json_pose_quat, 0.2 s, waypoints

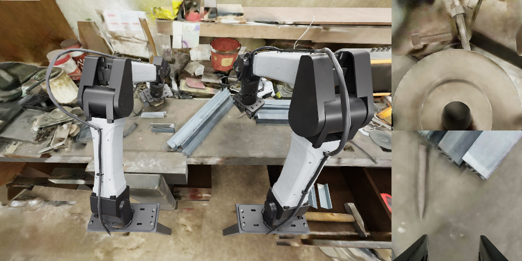R 376 -204 76, 11 -22 -97, -80 -59 5, 42. L 520 211 14, 39 27 -88, 54 -84 -2, 93. Camera -62 3 561, 58 1 -81, 1 -100 0
{"right": {"position": [0.376, -0.204, 0.076], "rotation": [0.076, 0.887, -0.445, 0.098], "gripper": 0.042}, "left": {"position": [0.520, 0.211, 0.014], "rotation": [0.077, -0.931, -0.270, -0.234], "gripper": 0.093}}

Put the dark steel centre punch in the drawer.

{"right": {"position": [0.412, -0.195, 0.078], "rotation": [0.077, 0.868, -0.473, 0.128]}, "left": {"position": [0.522, 0.213, 0.017], "rotation": [0.075, -0.931, -0.266, -0.238], "gripper": 0.068}}
